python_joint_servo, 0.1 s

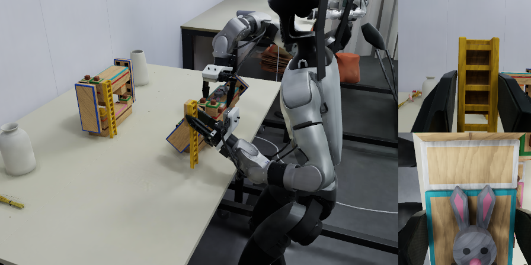R joints -112 -48 73 -11 75 72 33, 245 -8 143, 0 34 -94, 100 -6 -2, 64. L joints 12 31 -10 -22 -16 -41 16, 250 179 191, 87 -5 49, -6 -100 1, 31. Camera -87 1000 638, 31 -81 -49, -93 -36 0
right.servo_j([-1.961, -0.833, 1.280, -0.184, 1.308, 1.249, 0.569])
right.gripper.move(0.064)
left.servo_j([0.208, 0.537, -0.173, -0.378, -0.283, -0.711, 0.288])
left.gripper.move(0.031)

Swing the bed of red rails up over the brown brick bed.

right.servo_j([-2.041, -0.800, 1.385, 0.010, 1.085, 1.123, 0.844])
right.gripper.move(0.023)
left.gripper.move(0.000)
